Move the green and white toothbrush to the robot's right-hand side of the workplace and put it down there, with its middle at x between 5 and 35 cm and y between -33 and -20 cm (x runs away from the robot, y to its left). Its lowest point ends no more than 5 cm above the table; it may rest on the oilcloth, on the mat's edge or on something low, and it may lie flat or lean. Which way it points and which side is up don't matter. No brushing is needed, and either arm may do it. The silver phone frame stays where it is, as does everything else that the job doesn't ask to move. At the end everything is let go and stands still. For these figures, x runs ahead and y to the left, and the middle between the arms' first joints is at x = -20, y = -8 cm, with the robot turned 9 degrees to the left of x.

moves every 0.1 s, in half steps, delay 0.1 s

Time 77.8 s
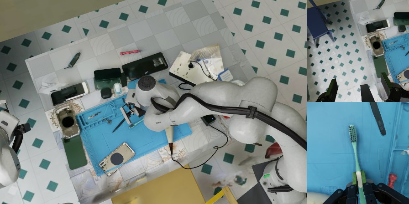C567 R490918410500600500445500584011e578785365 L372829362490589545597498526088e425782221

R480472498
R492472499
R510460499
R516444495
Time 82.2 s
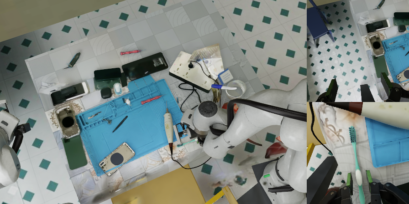C567 R548916384499600499465500594033e611760352 L372829362490589545597498526088e425782221

R506406497500500498540
R506410499500500498540
R504436500500500500536
R504454500500500498528
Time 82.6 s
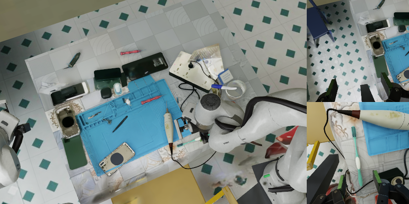C567 R548899383499600499465500594064e627756347 L372829362490589545597498526088e425782221

R504482500500500498519
R502494500502502498511
hold
hold
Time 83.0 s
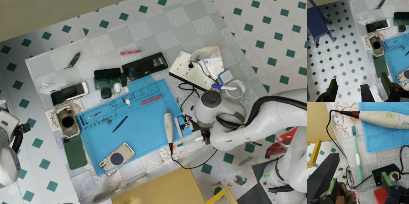C567 R548894383500600500465500594087e632756346 L372829362490589545597498526088e425782221

hold
hold
hold
hold
hold
